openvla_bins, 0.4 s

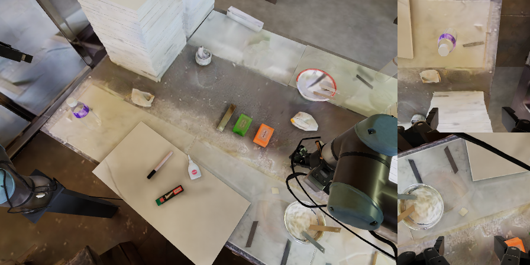R 320 128 647, 0 40 91, -68 -67 30, 72. L -545 -240 649, 23 -2 97, -88 -43 20, 87. Camera 907, 0 -41 -91

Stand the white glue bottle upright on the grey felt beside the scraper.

128 132 126 129 129 130 211 128 128 128 128 128 128 254
